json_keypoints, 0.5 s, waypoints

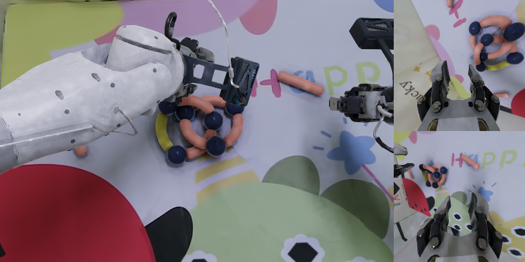R 469 -223 171, 38 36 -85, 12 -93 -34, 41. L 556 3 126, 38 -34 -86, -82 31 -48, 44. Camera 133 23 1036, 33 -2 -94, -5 -100 0
{"right": {"points": [423.9, -266.0, 273.0, 465.7, -194.1, 181.1, 473.1, -251.4, 160.2]}, "left": {"points": [510.7, 43.6, 230.0, 529.6, 13.2, 111.1, 582.3, -6.4, 141.7]}}

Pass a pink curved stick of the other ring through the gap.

{"done": true}
